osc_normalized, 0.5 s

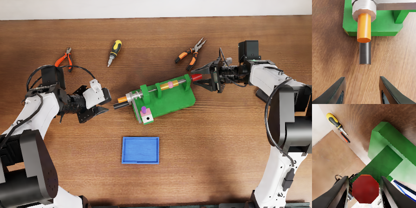R 443 -108 84, 17 88 -43, -68 -21 -70, 37. L 347 206 81, 24 -60 -76, -94 -32 -5, 37. Camera 39 34 883, 36 0 -93, -2 -100 -1

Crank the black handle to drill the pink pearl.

[0.000, 0.000, 0.000, 0.000, 0.000, 0.000, 0.21, 0.000, 0.016, -0.112, -0.066, 0.033, -0.019, 0.22]
